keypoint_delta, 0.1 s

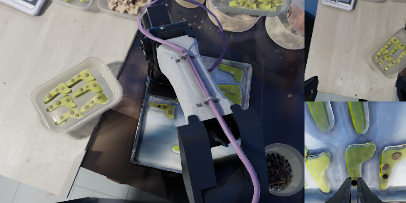R 32 719 235, 1 100 -2, -21 -1 -98, 6. L -339 428 199, 8 88 47, 98 1 -19, 90. Camera 756, 0 96 27, 100 0 0

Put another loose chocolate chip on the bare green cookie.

R501512500499500496501500504 L500500500
